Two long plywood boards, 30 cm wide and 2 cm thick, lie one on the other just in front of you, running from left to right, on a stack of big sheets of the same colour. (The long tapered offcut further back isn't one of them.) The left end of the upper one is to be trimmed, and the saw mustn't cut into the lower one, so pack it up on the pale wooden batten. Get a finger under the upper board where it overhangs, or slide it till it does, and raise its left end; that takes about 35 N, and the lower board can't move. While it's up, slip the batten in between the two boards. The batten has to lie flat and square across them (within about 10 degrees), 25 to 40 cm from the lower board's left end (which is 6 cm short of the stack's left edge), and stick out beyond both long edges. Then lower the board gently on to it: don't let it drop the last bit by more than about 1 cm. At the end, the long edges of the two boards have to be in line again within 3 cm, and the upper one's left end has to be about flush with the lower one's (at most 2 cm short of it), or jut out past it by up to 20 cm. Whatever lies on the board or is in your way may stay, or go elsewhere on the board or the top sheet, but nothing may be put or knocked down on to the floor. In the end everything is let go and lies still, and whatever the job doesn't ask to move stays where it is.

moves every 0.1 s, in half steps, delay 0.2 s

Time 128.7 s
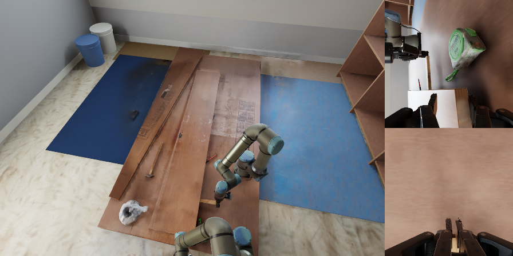C550 R549915404500600500483500401008 L499908348542539582482592465046

R462498506 L498496500
R462500506 L498496500
R463498508 L498496500
R465500507 L498496500
R463498508 L498498500
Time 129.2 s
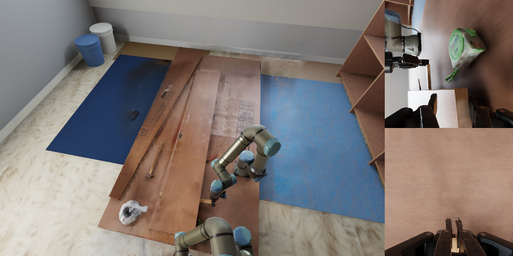C550 R540915405500600500483500401008 L499908348542539582482592465046

R464500505 L498498500
R462498506 L498498500
R464500505 L498496500
R465498507 L498496500
R469500506 L498496500
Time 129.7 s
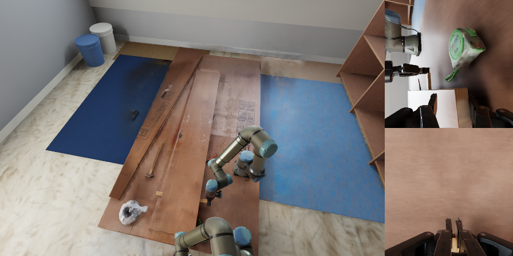C550 R532915407500600500483500401008 L499908348542539582482592465046

R474498505 L498496500
R482500503 L498498500
R490500502 L498498500
R494500501 L498496500
L498496500
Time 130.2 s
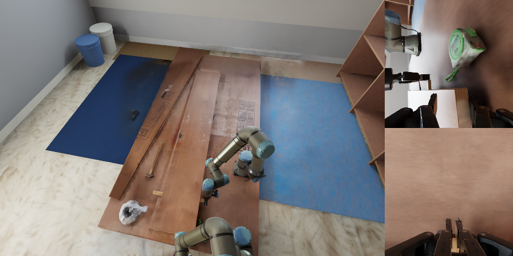C550 R527915408500600500483500401008 L499908348542539582482592465046

L498496500
L498496500
L498496500
L498498500
L498498500
L498498500
L498496500
L498496500
L498496500
L498496500
R505494495 L498498500
R510490491 L498498500
R502486477500502500500 L498500500
R491486465 L498500500
R481486457500504500500 L498502500
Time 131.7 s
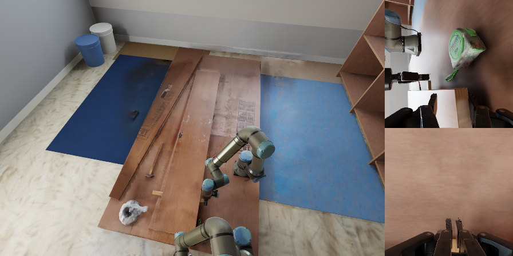C550 R527914407500600500483500402008 L499908348542539582482592465046

R483488459
R481490466500504500500 L500504500
R480494472
R477498483 L500504500
R476500488 L502504500
